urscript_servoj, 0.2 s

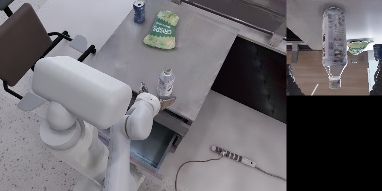R joints -10 -39 37 122 -6 37 -145, 355 -121 152, 83 1 -56, -2 100 0, 132. Camera -32 -256 970, 37 20 -91, 48 -88 0
servoj([-0.1672, -0.6826, 0.6539, 2.1360, -0.0960, 0.6526, -2.5365])
rq_move(72)

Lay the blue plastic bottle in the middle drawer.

servoj([-0.1747, -0.6765, 0.6561, 2.1331, -0.0940, 0.6468, -2.5404])
rq_move(73)
